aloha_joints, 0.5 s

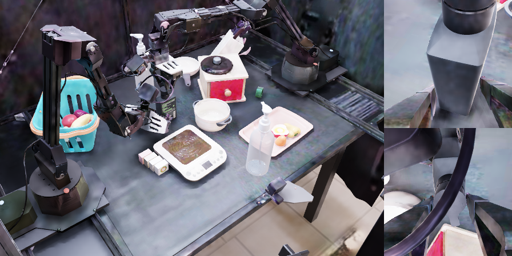R joints -12 40 -42 -1 90 -11, 111 61 129, 1 2 -100, 100 -1 1, 28. L joints 10 17 61 -15 -54 4, 110 78 32, 34 -84 -42, -93 -37 -1, 42. Camera -663 551 786, 59 -45 -67, -61 -79 0
[0.166, 0.296, 1.057, -0.260, -0.940, 0.071, 0.70, -0.208, 0.691, -0.740, -0.011, 1.579, -0.192, 0.47]

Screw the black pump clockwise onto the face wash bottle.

[0.167, 0.294, 1.055, -0.259, -0.938, 0.072, 0.00, -0.210, 0.695, -0.737, -0.010, 1.578, 0.287, 0.00]
